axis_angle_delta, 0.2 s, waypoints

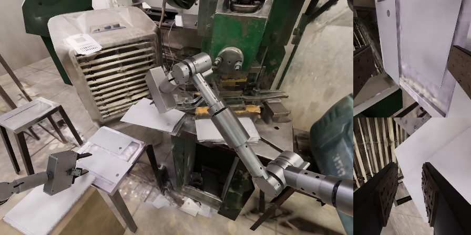R 660 99 129, 59 38 -71, -60 -37 -71, 22. L 518 410 -124, 72 -32 -62, -57 24 -79, 74. Base. Head 0 42. Camera 82 -2 544, 74 0 -67, -1 -100 0

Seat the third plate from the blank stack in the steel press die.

right position: 0.0 0.0 0.0; rotation: 0.67 0.28 -0.69 0.1; gripper: 2.2
left position: -1.0 0.2 0.7; rotation: -0.45 -0.58 -0.68 0.4
base: 0.0 0.0 0.0
head: 0.0 -0.1
